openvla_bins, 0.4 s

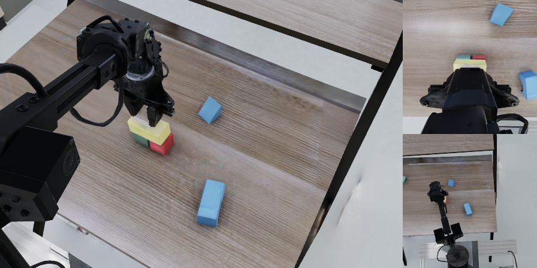R -84 -34 617, 0 53 85, 87 42 -25, 28. Camera 592, 0 -53 -85

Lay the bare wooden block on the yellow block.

128 130 131 127 128 128 199
